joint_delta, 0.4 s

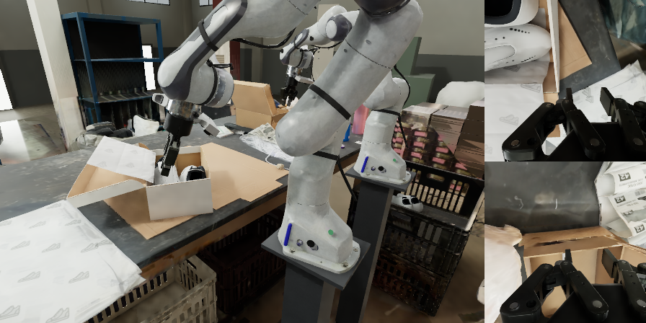R joints -11 27 -18 -99 24 123 -33, 607 -571 181, 10 17 -98, 15 97 18, 46. L joints 0 -29 31 -164 48 148 -64, 353 501 198, 20 28 -94, -80 59 0, 42. Camera -290 937 540, 58 -71 -39, -77 -64 1

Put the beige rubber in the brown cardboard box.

R528353502286463589441499 L500500500500500500500499
